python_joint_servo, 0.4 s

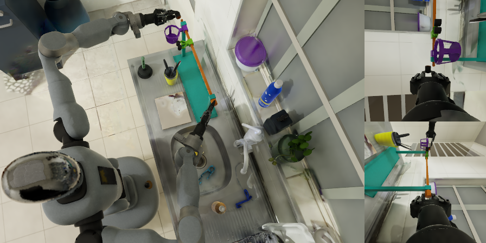R joints -149 -77 88 95 22 -27 34, 611 201 312, 70 71 0, 0 0 100, 26. L joints 41 10 25 -71 -8 -25 -19, 583 714 341, 100 -2 -9, -9 -1 -100, 26. Camera 347 -166 1444, 8 28 -96, 96 -29 0
right.servo_j([-2.604, -1.342, 1.534, 1.656, 0.381, -0.476, 0.594])
right.gripper.move(0.026)
left.servo_j([0.708, 0.177, 0.441, -1.242, -0.142, -0.432, -0.328])
left.gripper.move(0.026)

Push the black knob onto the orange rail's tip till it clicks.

right.gripper.move(0.000)
left.servo_j([0.711, 0.011, 0.431, -1.076, -0.039, -0.447, -0.454])
left.gripper.move(0.000)
